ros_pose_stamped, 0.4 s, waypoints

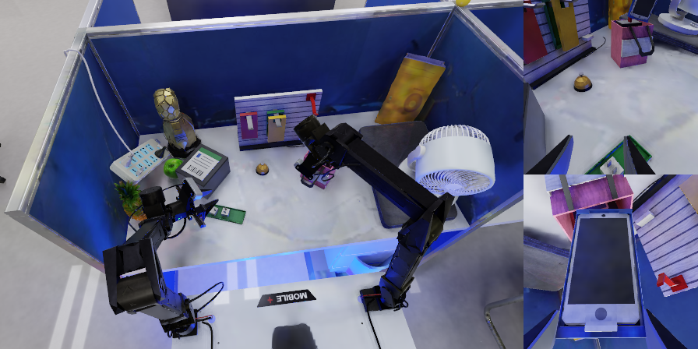R 403 -168 269, 63 -33 -70, 67 69 27, 64. L 338 201 141, 46 -85 -25, -88 -47 0, 40. Camera -131 96 939, 56 -7 -83, -12 -99 0
right_pose: {position: {x: 0.4025, y: -0.1678, z: 0.2685}, orientation: {x: 0.391, y: 0.836, z: -0.020, w: 0.384}}
right_gripper: {position: 0.0638}
left_pose: {position: {x: 0.3380, y: 0.2009, z: 0.1412}, orientation: {x: 0.676, y: -0.406, z: 0.528, w: 0.314}}
left_gripper: {position: 0.0402}

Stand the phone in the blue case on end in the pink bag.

right_pose: {position: {x: 0.4139, y: -0.1800, z: 0.2652}, orientation: {x: 0.363, y: 0.830, z: -0.038, w: 0.422}}
right_gripper: {position: 0.0228}
left_pose: {position: {x: 0.3380, y: 0.2009, z: 0.1414}, orientation: {x: 0.676, y: -0.406, z: 0.528, w: 0.314}}
left_gripper: {position: 0.0401}
